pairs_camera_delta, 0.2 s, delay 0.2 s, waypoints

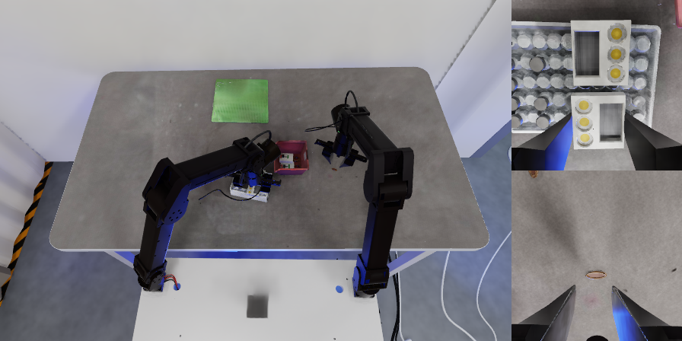R 275 -25 1070, 3 50 87, 89 38 -25, 31. L -6 59 1030, 4 41 91, 97 19 -12, 42. Camera 968, -2 -49 -87

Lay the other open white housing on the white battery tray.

R: position x=+0 y=+1 z=+0 rotation rx=+0.0 ry=+0.0 rz=+0.1 grip=-1 | L: position x=+2 y=+2 z=+5 rotation rx=+0.4 ry=+0.3 rz=+0.0 grip=+8
